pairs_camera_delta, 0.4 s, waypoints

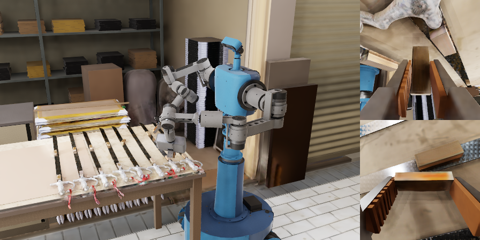R -148 62 2087, -61 79 9, -9 -18 98, 45. L -35 165 1742, 6 50 87, -98 -14 15, 15. Camera 806, 0 -94 -34

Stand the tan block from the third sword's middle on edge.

R: position x=+3 y=+1 z=+3 rotation rx=+3.1 ry=-3.4 rz=+0.1 grip=-5 | L: position x=+6 y=+5 z=+3 rotation rx=-0.1 ry=+1.6 rz=-2.0 grip=-4
